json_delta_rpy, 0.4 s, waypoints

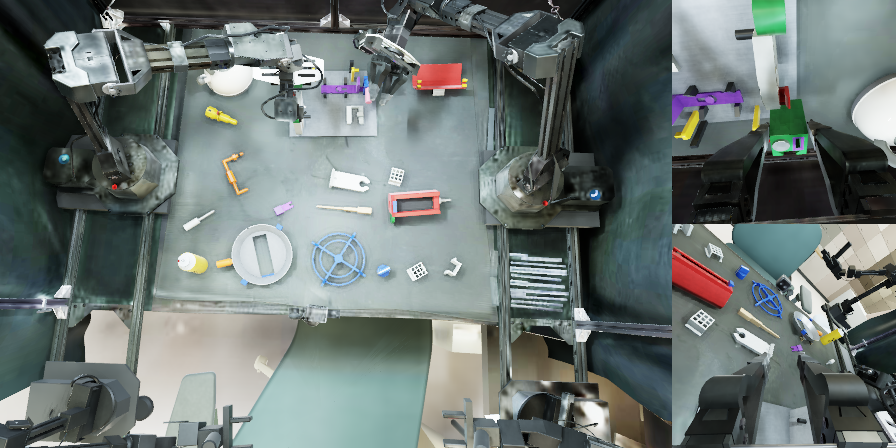R 151 -107 166, -88 32 -34, -1 71 70, 25. L 228 88 96, 25 2 -97, -3 100 1, 36. Camera -291 -28 1016, 18 0 -98, 4 -100 0

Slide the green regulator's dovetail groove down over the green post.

{"right": {"position": {"x": 0.0, "y": 0.2, "z": -0.1}}, "left": {"position": {"x": 6.6, "y": -5.0, "z": 3.6}, "rotation": {"roll": -1.1, "pitch": -0.6, "yaw": 0.7}, "grip": 0.00}}
